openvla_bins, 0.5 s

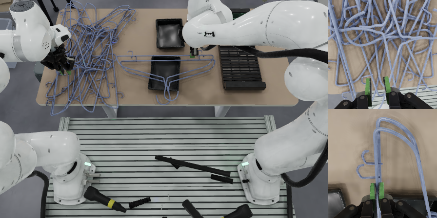R 132 -254 1071, 1 41 91, 1 91 -41, 4. L -422 -161 994, 0 42 91, 100 0 0, 20. Camera 945, 0 -42 -91

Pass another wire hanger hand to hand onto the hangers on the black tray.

128 128 128 128 128 128 0 98 150 116 128 126 122 62
